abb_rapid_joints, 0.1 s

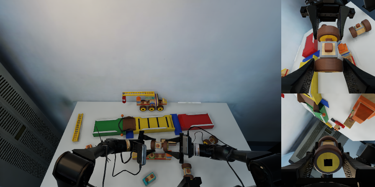R joints 14 87 -20 -70 -64 -11, 206 -45 157, 23 94 -25, -82 5 -57, 51. L joints -21 86 -27 76 -54 -1, 218 28 145, 21 -90 -38, -82 5 -57, 51. Camera -112 80 872, 70 2 -72, 1 -100 -1
T_ROB_R: MoveAbsJ [14.2,87.1,-20.1,-70.0,-64.3,-10.8], vmax, fine, tool0;
T_ROB_R: g_MoveTo 51.0;
T_ROB_L: MoveAbsJ [-20.6,86.4,-27.5,75.5,-54.0,-0.5], vmax, fine, tool0;
T_ROB_L: g_MoveTo 51.1;

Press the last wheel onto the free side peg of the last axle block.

T_ROB_R: MoveAbsJ [14.9,87.4,-20.7,-70.1,-64.5,-10.3], vmax, fine, tool0;
T_ROB_R: g_MoveTo 9.9;
T_ROB_L: MoveAbsJ [-21.9,85.8,-27.6,75.6,-57.3,-0.1], vmax, fine, tool0;
T_ROB_L: g_MoveTo 10.7;
